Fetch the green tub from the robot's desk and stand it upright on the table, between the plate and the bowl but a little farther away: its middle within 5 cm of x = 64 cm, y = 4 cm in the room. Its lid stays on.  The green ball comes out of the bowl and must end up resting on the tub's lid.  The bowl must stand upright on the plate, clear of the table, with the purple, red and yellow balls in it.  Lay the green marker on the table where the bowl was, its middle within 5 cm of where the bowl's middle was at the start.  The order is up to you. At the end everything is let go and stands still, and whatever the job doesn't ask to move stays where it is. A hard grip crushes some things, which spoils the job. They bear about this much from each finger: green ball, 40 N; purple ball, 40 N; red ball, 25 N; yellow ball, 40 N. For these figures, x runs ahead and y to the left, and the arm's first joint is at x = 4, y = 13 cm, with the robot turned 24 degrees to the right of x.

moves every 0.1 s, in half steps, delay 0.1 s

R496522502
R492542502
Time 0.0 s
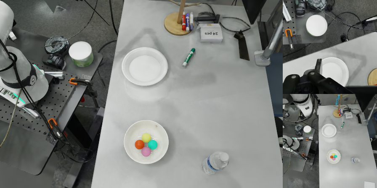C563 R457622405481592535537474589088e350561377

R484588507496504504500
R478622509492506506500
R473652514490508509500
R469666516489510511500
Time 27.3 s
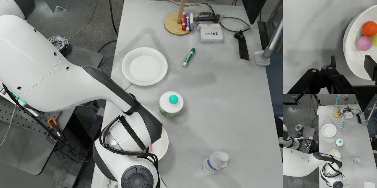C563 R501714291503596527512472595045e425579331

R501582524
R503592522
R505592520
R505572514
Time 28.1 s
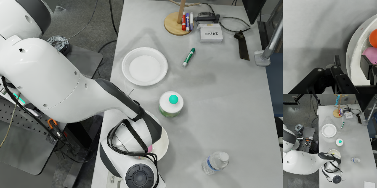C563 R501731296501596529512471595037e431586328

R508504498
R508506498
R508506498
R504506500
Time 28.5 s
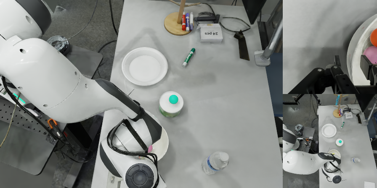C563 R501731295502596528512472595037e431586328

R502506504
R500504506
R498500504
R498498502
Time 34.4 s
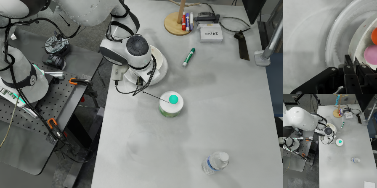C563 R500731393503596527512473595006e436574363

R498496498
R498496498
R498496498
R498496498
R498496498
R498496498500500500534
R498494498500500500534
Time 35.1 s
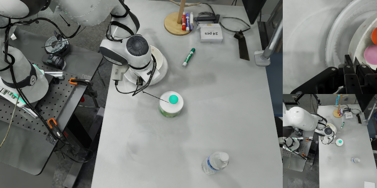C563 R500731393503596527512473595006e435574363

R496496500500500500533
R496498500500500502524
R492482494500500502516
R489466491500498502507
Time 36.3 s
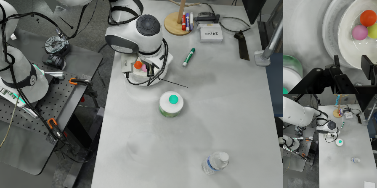C563 R511711392504597522491478597040e425566367

R628536569492430492500
R630544571492428492500
R628550575492428492500
R627550579492428492500
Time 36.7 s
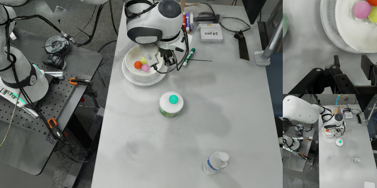C563 R527711403504599517458487590040e435573370

R623550583491428490500
R621550585489426491500
R617552586490430493500
R615552586490434493500
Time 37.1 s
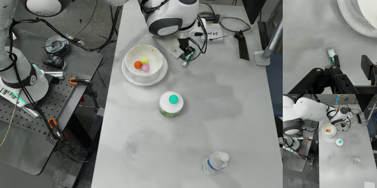C563 R542714415506599512429496570039e445584374

R598550571494452496500
R583546557496468498500
R558540531498482502500
R539534514500490502500
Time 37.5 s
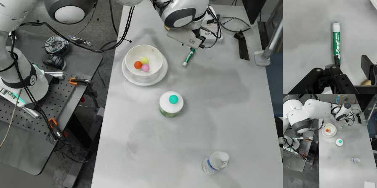C563 R554717426508599510415501553039e452595379

R522528503500492504500
R514524497500494504500
R508522498500494504500
R506522498500494504500
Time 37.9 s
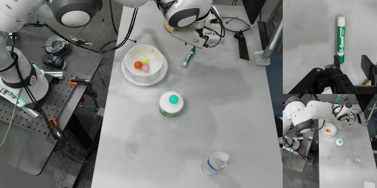C563 R557718427507599510414501551039e455599380

R506522500
R504516500
R502508502
hold
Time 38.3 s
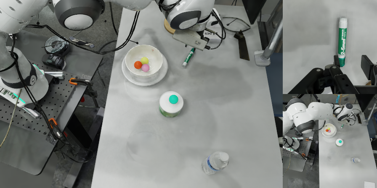C563 R558721427506599510413500549039e456601380

R500496502
R498494502
R496496502
R496498502
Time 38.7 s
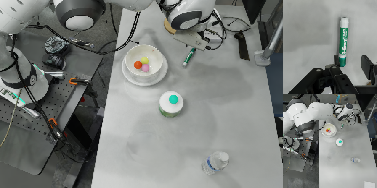C563 R559721427506599510413500549039e456602380

R494498500
R496498500
R496498500
R496498500
R496498500
R498516500
R500532502
R502564504
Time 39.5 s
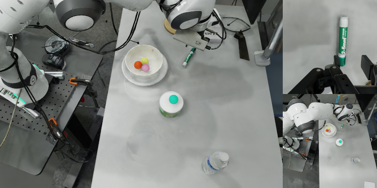C563 R558721427506599510413500549039e456603381

R508592508
R517600511
R527600515
R531580512502498492500
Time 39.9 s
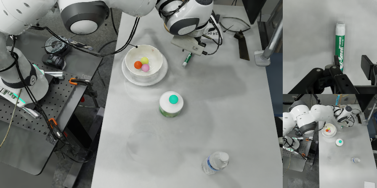C563 R556732427502600510413497549039e458608381

R533562510502498492500
R533546508502498492500
R530536506500498492500
R528526504500500492500
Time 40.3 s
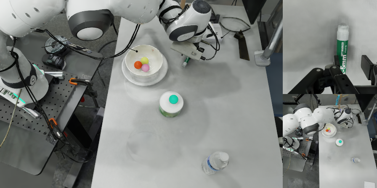C563 R557740429502599510413497549039e460615383

R524520505500500492500
R522514503500500492500
R522510503500500492500
R522510501500500492500
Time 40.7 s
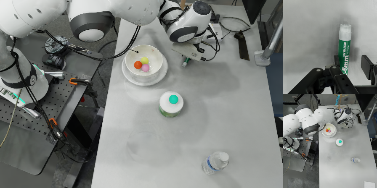C563 R557742429502599510413497549039e461617383

R520510501500500492500
R516510501500500494500
R512510501
R508506500
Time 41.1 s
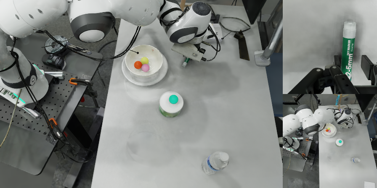C563 R559743429505599510413499549039e461618384

R504502500
R502498498
hold
hold
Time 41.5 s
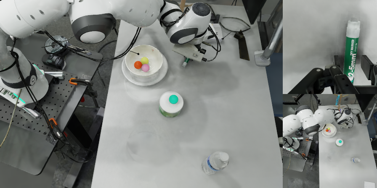C563 R560744429506599510413500549039e461619384

hold
hold
R496498500
R496498500
R496498500
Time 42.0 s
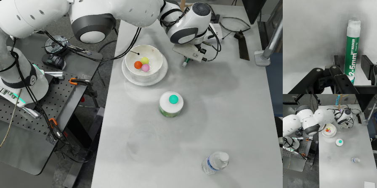C563 R560743429506599510413500549039e461619384

R496498500
R496498500500500500460
R496498500500500500460
R496498500500498500462
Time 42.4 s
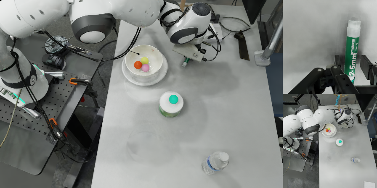C563 R560743429506599510413500549033e461619384

R496498500500498500471
R496498500500500500480
R496498500500500500482
R494478494500500500482
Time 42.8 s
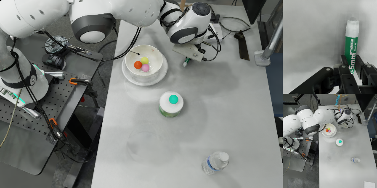C563 R560743429506599510413500549017e461618384

R491460490500500500482
R485418477
R478384463500502502490
R462364436500510502490
R445356417502516504490
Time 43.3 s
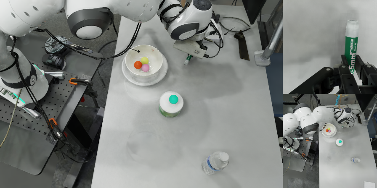C563 R561734427508599509413503549017e459611382

R422376392502522506490
R407396379504526508490
R396424368504530508490
R394444366504530504490
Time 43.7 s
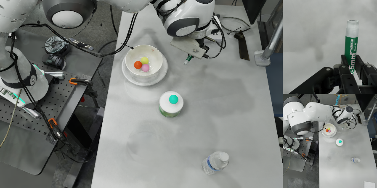C563 R556716411508599507418503558017e452593375

R396458364504530502490
R398462365506530502490
R402466363504530500490
R408466363504530500490
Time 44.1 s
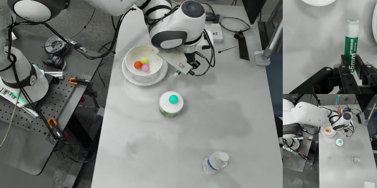C563 R542711386508600506429501571017e441579366

R412470363504530498490
R414476363504528498490
R416482362504526498490
R418490362504526496490
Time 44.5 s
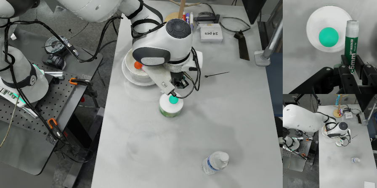C563 R531709367508600505440500580017e433572361

R422498364504526496490
R424504366502526496490
R429514368502526496490
R431520368502526496490
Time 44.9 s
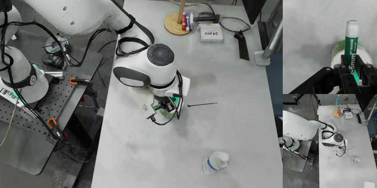C563 R519710344509600504453501588017e426569356

R437540373504526496490
R441556377504524496490
R456590400502522496490
R469620420502520496490
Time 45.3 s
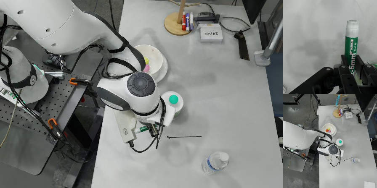C563 R507716324510600503467501594017e425569350

R489636453502512496490
R505638474504506498490
R517610485
R527582486
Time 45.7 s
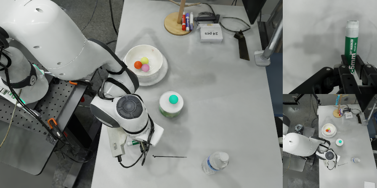C563 R501733317509600502474500597017e431577343

R531556486
R531540484
R527526484
R525518487
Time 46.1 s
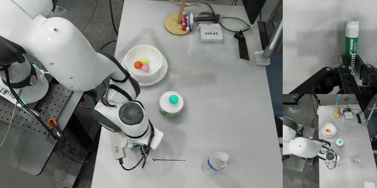C563 R501741317509600503475500597017e436583339

R523512487
R521510487
R521510489
R519510489
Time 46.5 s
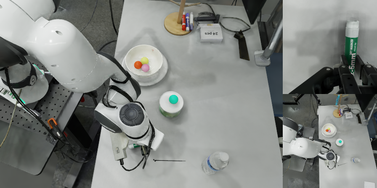C563 R502742317510599503475500597017e437584339

R518510491
R514508493
R508506498
hold
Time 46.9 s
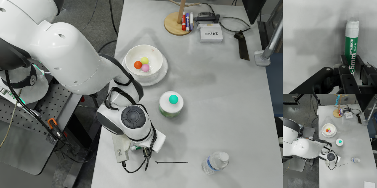C563 R504743315511599503474500596017e438586338

hold
R498498502
R498498502
R498498502
R498498502
R498498502
R498498502
R498498502
R498498502
R498498504500500500540
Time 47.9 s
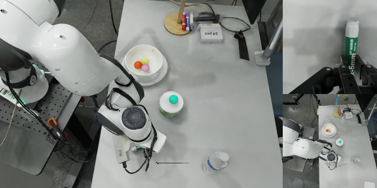C563 R505743315511599503474500596017e438586338

R498496504500500500540
R498496502500500500540
R498496502500500500540
R496482500500500500540
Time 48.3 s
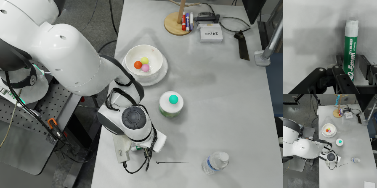C563 R505743315511599503474500596038e438586338

R494466500500500500540
R490432499500500500538
R486402501500500500529
R480372503500500502521
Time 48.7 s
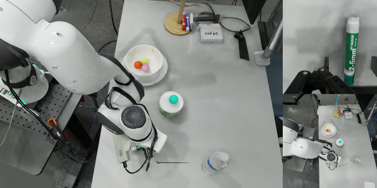C563 R506738314513599502474501597076e435582339

R476352505502500504512
R474352509
R473358512
R473388512
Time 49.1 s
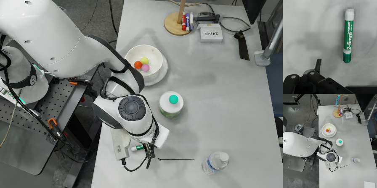C563 R506721314514599502474501597088e427573344

R475414511
R477450511
R478474509
R480490509
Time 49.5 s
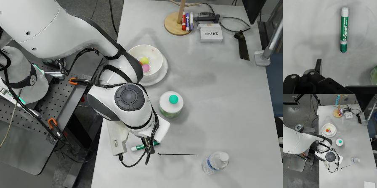C563 R505709314513599502474502597088e419566349

R484496507
R486494507
R488494507
R490492505
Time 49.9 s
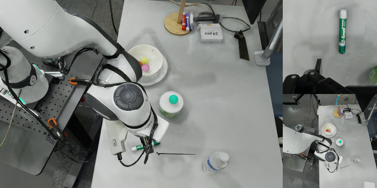C563 R504709315512599503474501597088e419566349

R494492502
R496494502
hold
hold
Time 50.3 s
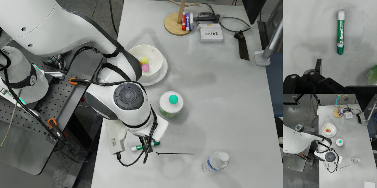C563 R503708315511599503474500597088e418565350

hold
hold
hold
hold
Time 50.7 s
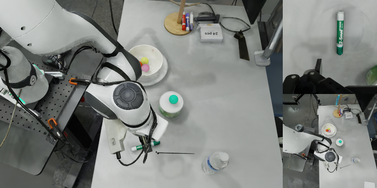C563 R503708315511599503474500597088e417565350

hold
hold
hold
hold
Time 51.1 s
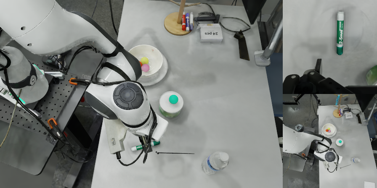C563 R503708315511599503474500597088e417565350

hold
hold
hold
hold
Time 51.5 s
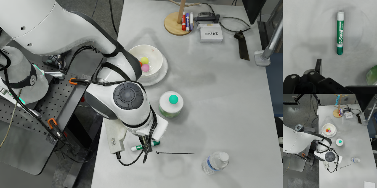C563 R503708315511599503474500597088e417565350

done
